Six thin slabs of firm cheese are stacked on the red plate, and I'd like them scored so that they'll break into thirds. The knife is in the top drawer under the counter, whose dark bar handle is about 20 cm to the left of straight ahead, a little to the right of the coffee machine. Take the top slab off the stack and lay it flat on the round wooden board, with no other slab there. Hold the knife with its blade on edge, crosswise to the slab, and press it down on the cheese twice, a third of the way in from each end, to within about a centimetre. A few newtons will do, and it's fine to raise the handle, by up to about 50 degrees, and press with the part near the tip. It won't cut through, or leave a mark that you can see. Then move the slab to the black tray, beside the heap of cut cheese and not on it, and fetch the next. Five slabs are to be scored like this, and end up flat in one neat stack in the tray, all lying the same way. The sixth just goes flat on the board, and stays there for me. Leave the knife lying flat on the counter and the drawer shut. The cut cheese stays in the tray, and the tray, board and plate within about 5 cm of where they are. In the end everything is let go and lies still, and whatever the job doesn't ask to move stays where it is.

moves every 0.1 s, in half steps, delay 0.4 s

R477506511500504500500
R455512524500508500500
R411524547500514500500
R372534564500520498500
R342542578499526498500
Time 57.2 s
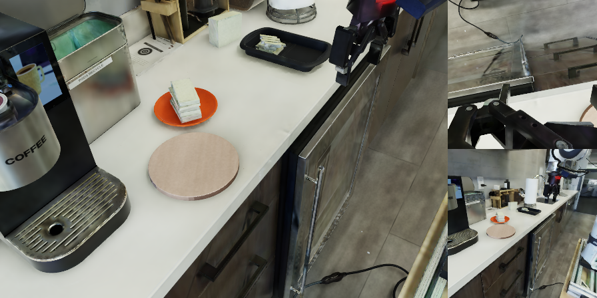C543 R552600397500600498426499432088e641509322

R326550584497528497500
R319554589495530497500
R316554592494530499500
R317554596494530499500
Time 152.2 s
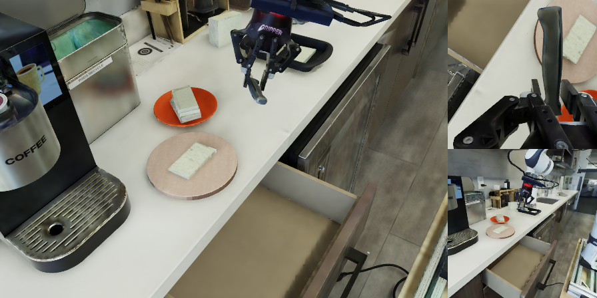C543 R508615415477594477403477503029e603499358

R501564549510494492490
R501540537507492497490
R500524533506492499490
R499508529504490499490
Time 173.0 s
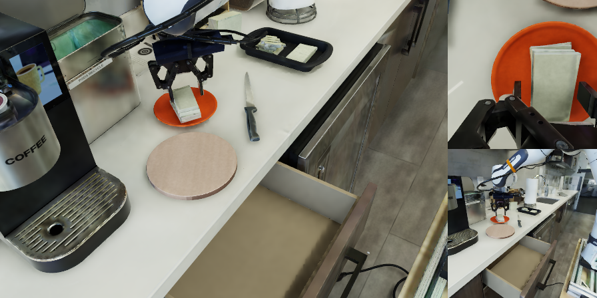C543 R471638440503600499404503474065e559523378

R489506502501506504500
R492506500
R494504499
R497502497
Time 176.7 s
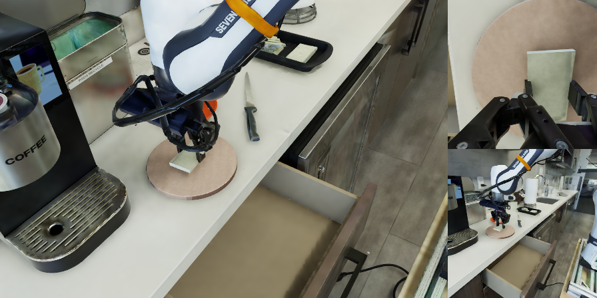C543 R475641395501600499418501557044e568510359

R496504499
R496502499
R496502499
R496502499
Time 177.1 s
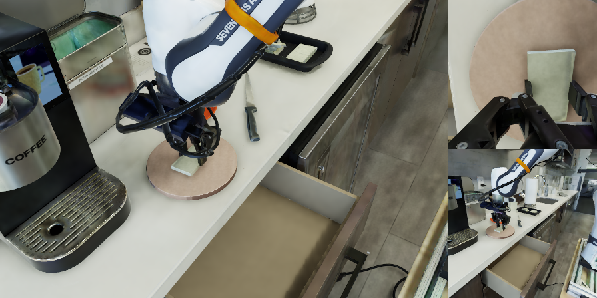C543 R476643395501600499418501557044e567511359

R496502499
hold
hold
hold
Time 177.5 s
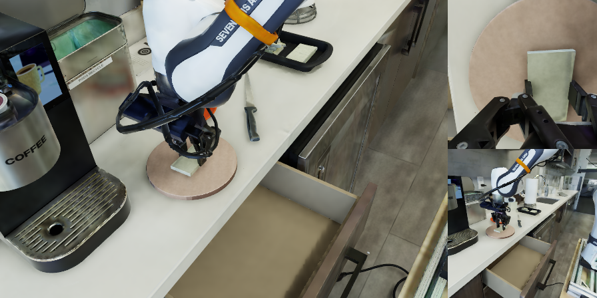C543 R476643396501600499418501558044e567511359

hold
hold
R500498502500500500522
R500496502500500500522
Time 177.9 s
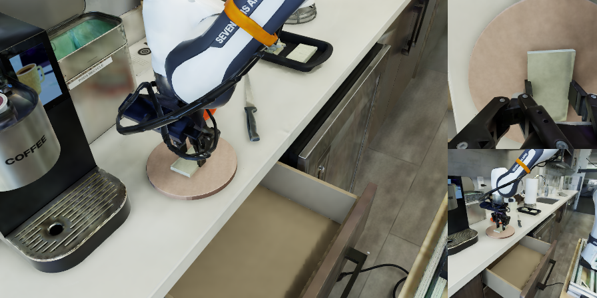C543 R475643395501600499419501558044e567511359

R500496502500500500522
R500494502500500500515
R503476505500498500506
R506458508
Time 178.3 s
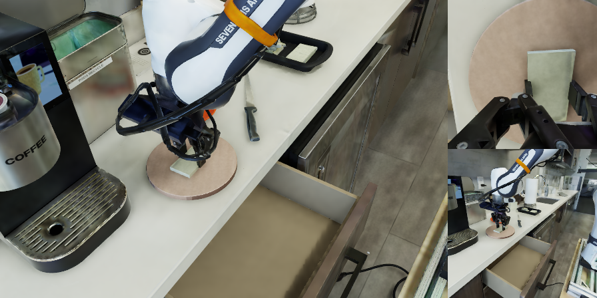C543 R475643395501600499419501558047e567511359

R533440533500488498500
R562426558500480498500
R597432587501462496500
R623444607499448496500
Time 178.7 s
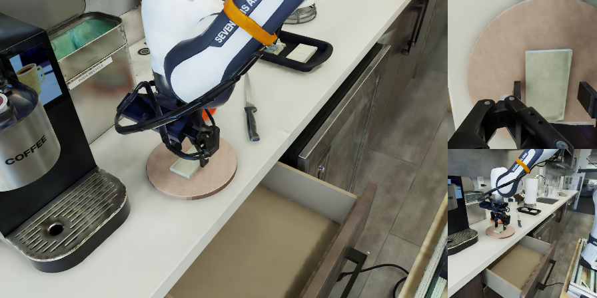C543 R474643395500600500419500558066e567511360

R640464611499438494500
R642480610499432494500
R637488600499432494500
R626492592499432496500
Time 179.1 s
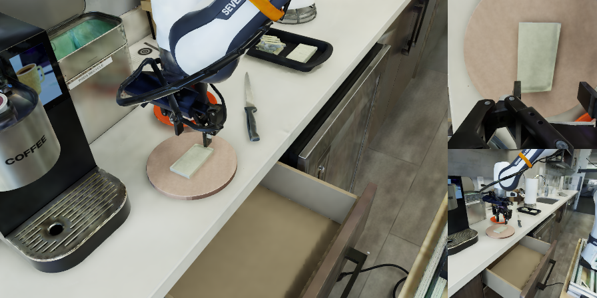C543 R478635404498600500414498551066e572508361

R603492570499444496500
R583492550499454498500
R554492523500468498500
R534492502500478498500
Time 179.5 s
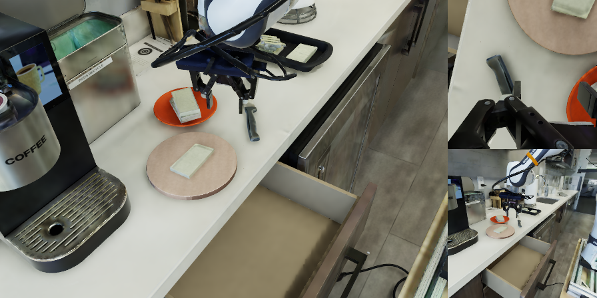C543 R495633423499600500403499524066e580505364

R523492491500486498500
R519492490500490498500
R518492492500490498500
R516492492500490498500
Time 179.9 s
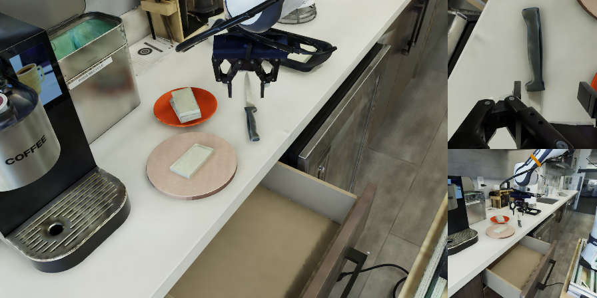C543 R505633433500600500400500506066e583505366

R516492492500492498500
R512492493
R509494496
R505498497
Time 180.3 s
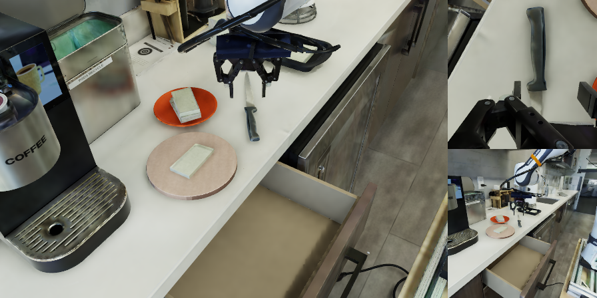C543 R506633432500600500400500503066e584504366

hold
hold
hold
hold
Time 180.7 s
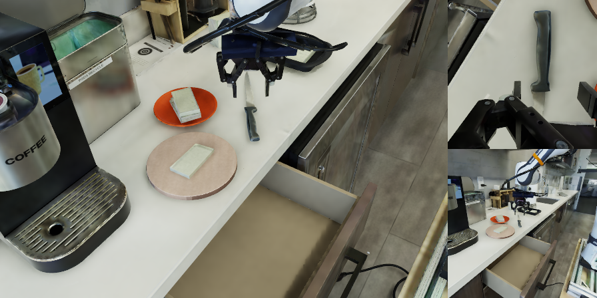C543 R508631431500600501400500500066e586503365

R499520504498504500500
R499538506
R497560505498506500500
R492578506500508502500
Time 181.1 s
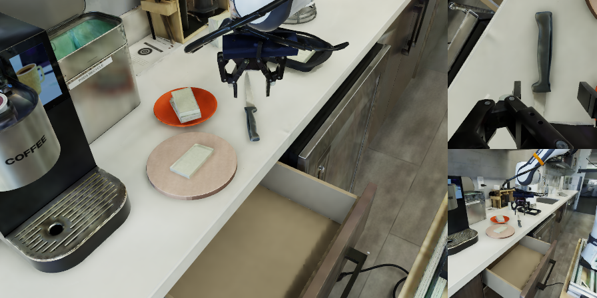C543 R508631431500600500400500500066e586503365

R486576507501508504500
R484570508501508504500
R482558506501506506500
R480550506501506506500
R481536504501504506500
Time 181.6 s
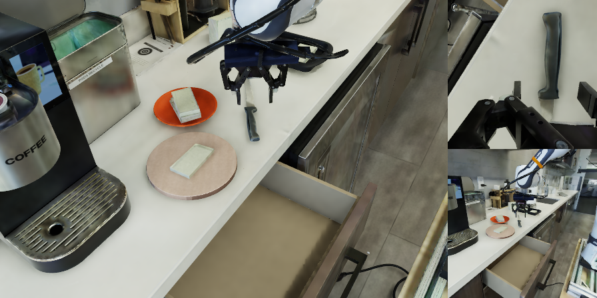C543 R510637431503600500400503501066e583505366

R481524504499504506500
R479516501498504508500
R479510503500504508500
R479510503500504508500
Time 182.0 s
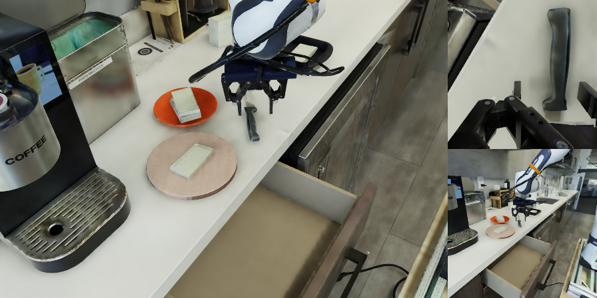C543 R510645432504600500400504502066e578507368

R479510503500502508500
R483510502499502506500
R491510504
R497506505
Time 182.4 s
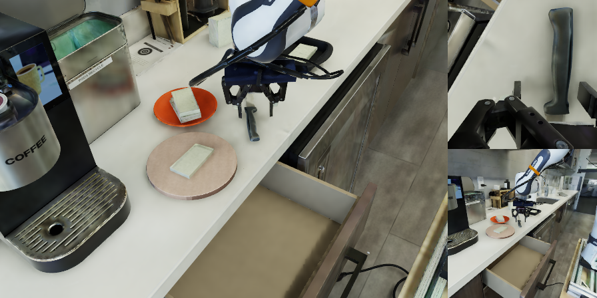C543 R510646432504600500400504503066e577507369

R499502506
R499498506
R497496503
hold
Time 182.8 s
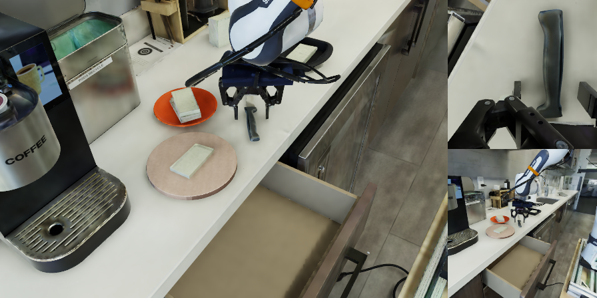C543 R508647431501600500400501504066e576508369

hold
hold
R503500497
R503500497
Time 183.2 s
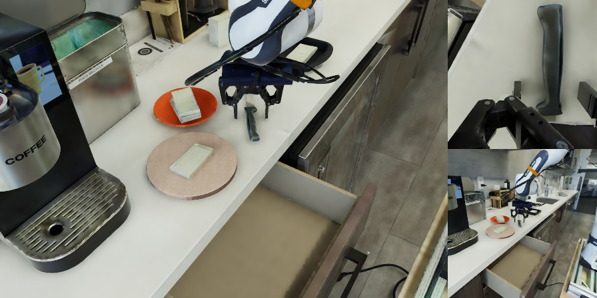C543 R508647432500600500400500504066e576508369

R503500497
R503500497
R503500497
R503500497500500498460
R503500497500500498460
R502500499500500498460
R502498499500500498460
R502498499500500498460
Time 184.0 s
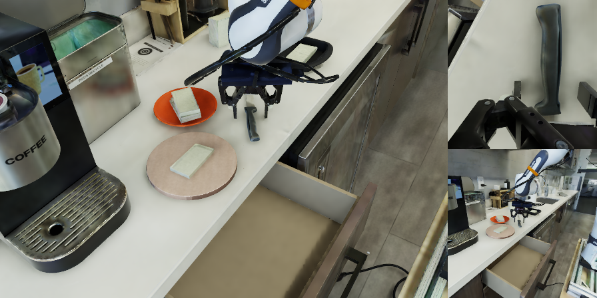C543 R507647432500600500400500504064e576508370

R502498499500500500465
R502498499500500500470
R502498499500500500470
R502472499500500500470
